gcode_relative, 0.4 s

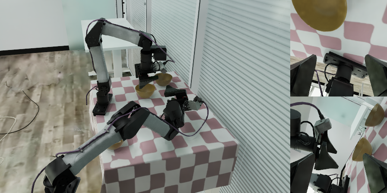R 371 243 140, 3 95 30, 31 28 -91, 86. L 199 368 136, -2 28 -96, 30 -91 -27, 86. Camera 336 -804 725, -8 86 -50, 100 9 0

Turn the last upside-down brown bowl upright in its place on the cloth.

M2
